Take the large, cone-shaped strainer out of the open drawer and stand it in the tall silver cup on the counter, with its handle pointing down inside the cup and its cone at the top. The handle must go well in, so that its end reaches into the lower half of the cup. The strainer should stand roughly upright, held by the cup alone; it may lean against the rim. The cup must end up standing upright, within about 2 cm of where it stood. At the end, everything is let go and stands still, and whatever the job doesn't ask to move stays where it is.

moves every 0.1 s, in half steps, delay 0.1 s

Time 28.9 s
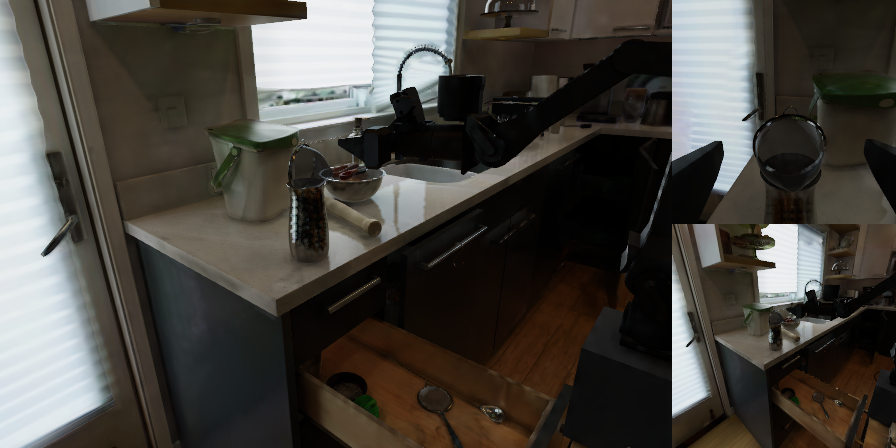C521 R506533433413504550550498587085

hold
hold
hold
hold
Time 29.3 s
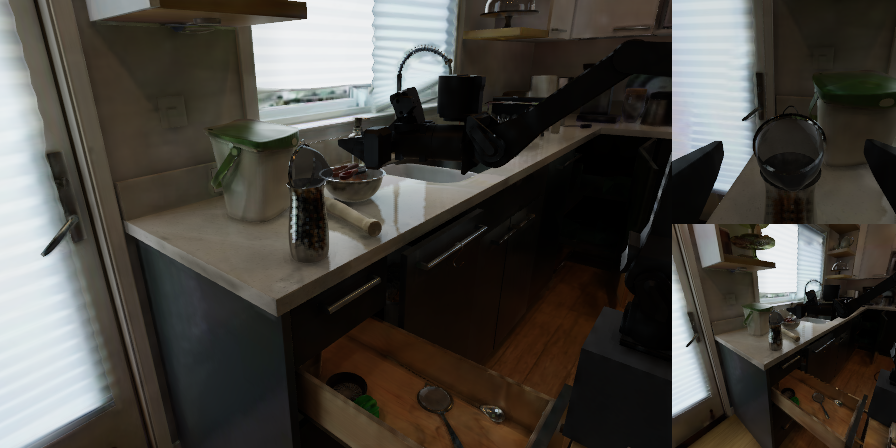C521 R506533433413504550550498587085

hold
hold
hold
hold
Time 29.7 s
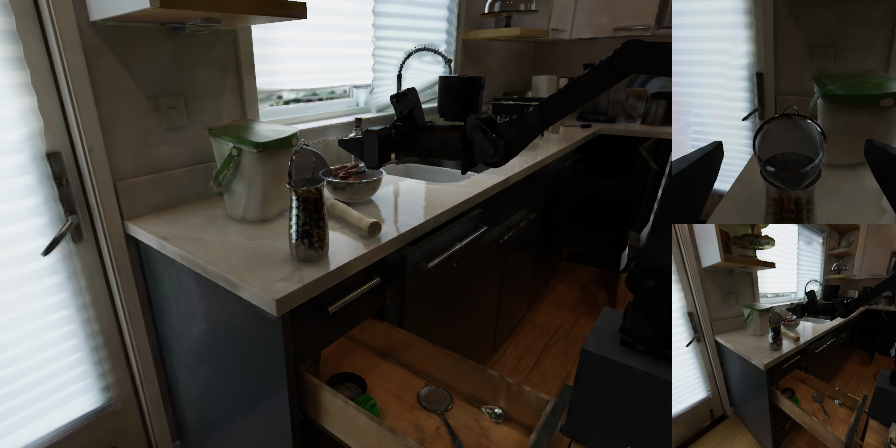C521 R506533433413504550550498587085

done
